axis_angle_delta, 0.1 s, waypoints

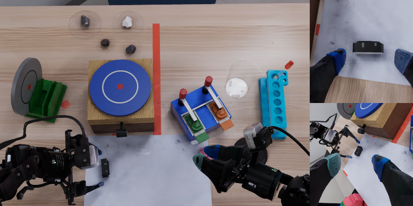R 206 -85 167, 47 82 -31, 51 -54 -67, 44. L 208 136 26, 8 -69 -72, -99 -11 0, 65. Camera 29 10 901, 36 0 -93, -1 -100 0

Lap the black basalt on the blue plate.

right position: 0.0 0.0 -0.1; rotation: -0.70 0.43 0.56 0.6; gripper: 4.4
left position: 0.1 -0.5 -0.6; rotation: -0.15 -0.95 0.26 0.6; gripper: 5.9
